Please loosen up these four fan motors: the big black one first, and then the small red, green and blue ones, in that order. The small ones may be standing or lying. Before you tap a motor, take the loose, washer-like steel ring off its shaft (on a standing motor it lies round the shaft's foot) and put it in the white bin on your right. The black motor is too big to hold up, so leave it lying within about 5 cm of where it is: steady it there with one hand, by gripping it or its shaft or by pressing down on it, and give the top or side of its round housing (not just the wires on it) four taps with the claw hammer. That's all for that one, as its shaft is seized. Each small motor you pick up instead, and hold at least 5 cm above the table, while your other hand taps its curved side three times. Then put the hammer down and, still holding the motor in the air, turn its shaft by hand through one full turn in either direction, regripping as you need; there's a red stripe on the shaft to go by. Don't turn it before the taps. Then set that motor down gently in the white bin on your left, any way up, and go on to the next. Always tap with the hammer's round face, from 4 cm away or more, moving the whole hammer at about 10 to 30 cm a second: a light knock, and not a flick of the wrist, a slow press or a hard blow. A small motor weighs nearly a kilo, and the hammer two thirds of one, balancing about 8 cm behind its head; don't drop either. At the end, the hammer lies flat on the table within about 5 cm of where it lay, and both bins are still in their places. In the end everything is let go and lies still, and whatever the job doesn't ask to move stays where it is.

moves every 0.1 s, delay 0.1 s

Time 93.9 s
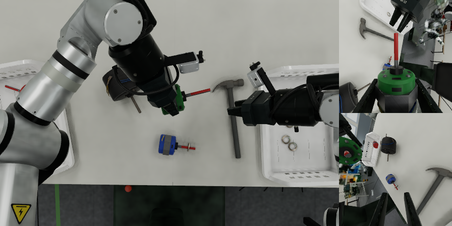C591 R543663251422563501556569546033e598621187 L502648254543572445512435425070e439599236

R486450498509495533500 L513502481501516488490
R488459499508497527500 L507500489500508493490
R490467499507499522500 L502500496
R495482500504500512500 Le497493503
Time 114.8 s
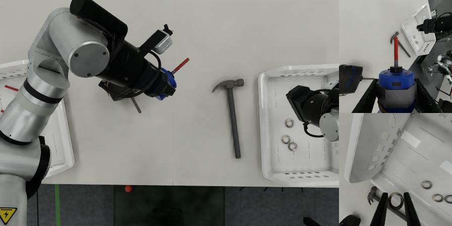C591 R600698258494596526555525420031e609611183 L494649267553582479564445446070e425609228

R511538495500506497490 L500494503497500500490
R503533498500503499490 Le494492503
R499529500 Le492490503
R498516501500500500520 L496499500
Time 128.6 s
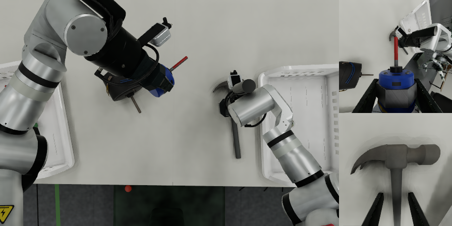C591 R556718253501600501599499511049e581627200 L494647268552581472562442447070e427603232

R499459501501499505500 L517501477502525488490
R498455500501497509500 L519502473502529485490
R496451499501494516482 L521501471503528482490e513500503
R493449498501491523482 L521501472503527481490e512499503
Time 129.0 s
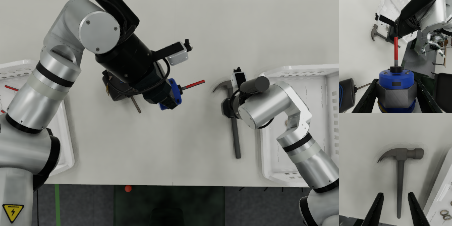C591 R554704253493600501599506514049e588624198 L499647260553573458531436429070e432605232

R493449498503490527490 L515502478503521485490
R491448498504490530500 L512502482501516487490
R490450498505491531500 L507501490500508493490
R489451498506492531500 L502501497
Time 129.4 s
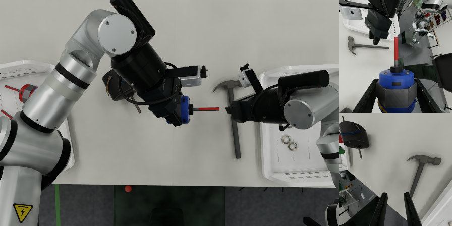C591 R547679252449586500581548533033e599618192 L506647250554561442489437423070e437605233

R489451497507493532500 Le495493503
R488450497508493533500 Le495492504
R486450497509494533500
R486450497509496533500
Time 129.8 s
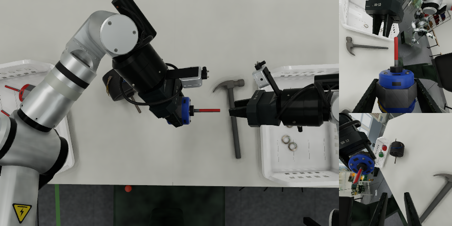C591 R541657251415552500546574550033e600619187 L506647249554561442489437423070e436604233

R489459498508497528500
R491469498507498522500
R494483499503500511500
R498495501500501503500 Le497494503
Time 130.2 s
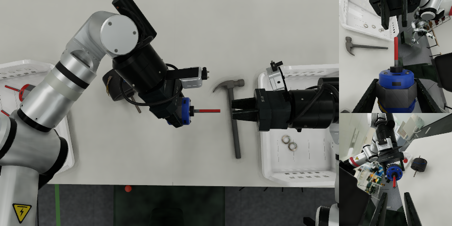C591 R537642250402519500516578560033e596624186 L506647249554561442489437423070e436604233

Le497494503
hold
hold
hold
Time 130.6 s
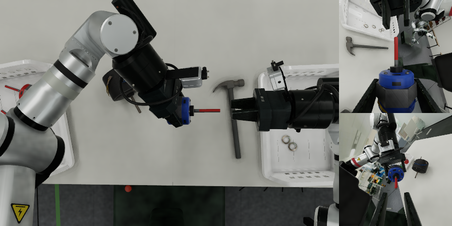C591 R536641250402518501515579560033e595624186 L506647249554561442489437423070e435602234

hold
hold
hold
hold
R485505499500499501500
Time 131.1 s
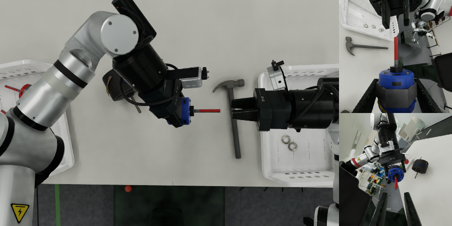C591 R536641250402518501515579560033e595624186 L506647249554561442489437423070e435602234

R470509499500498503500
R465507498501498503500
R469504499
R482501499500499500468
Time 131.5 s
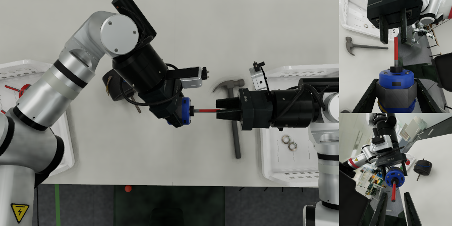C591 R526644250401515500512579560033e590627186 L506647249554561442489437423070e435602234

R493499499500499500468
R498498500501499500482 Le498494503
R499500500500500500492 L500499498e498493503
R499500500487502500492 L500499499503500500490
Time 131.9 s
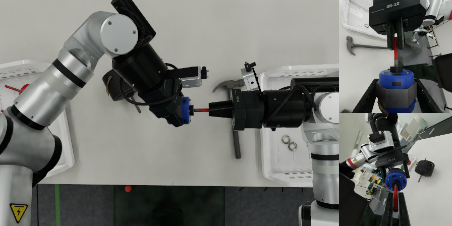C591 R523644250401515500512579560009e589628186 L506648249554561442490437423070e434601234

R499500500473504499492 L501500499507500499490
R500500500460506498492 L501500499511499499490
R500499499451507499492 L501499498513498499490
R500500499449507499492 L501499498514498499490
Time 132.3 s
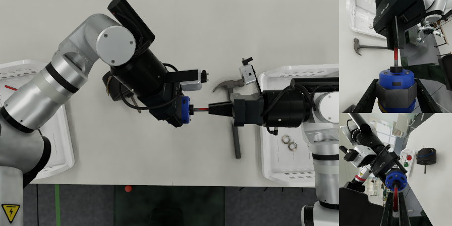C591 R523644250401515500515598515009e591627187 L506648250555568451491447416070e429601233

R500500499449507499492e514488505 L501500498514498500490
R500500500449507498492e516487505 L501500498513498500490
R500501499449506498492 L501501498513498499490
R500500500450507498493 L501501498514498499490
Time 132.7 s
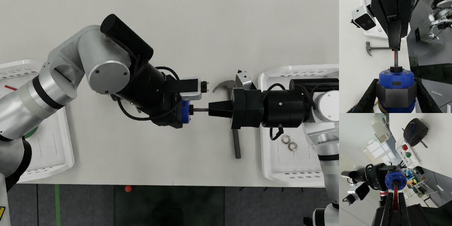C591 R523644250401514500512579439008e596623188 L506647250556576468494465406070e420600231

R500500499449507498493 L501501498514498500490
R500500499449507498493 L501501497513498500490
R500501499449506498493 L501502497513498499490
R500501499449506498493 L501502498513498499490
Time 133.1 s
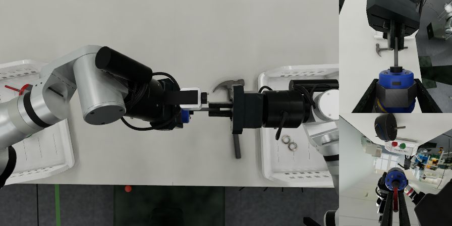C591 R523644250401514500501512401008e600619189 L506647251557581487497486401070e414599229

R500500498449507498493 L501501498514498499490
R500500498449507498493 L501501497514498499490
R500501497449506498493 L501502497513498500490
R500501498449506498493 L501502498513498500490
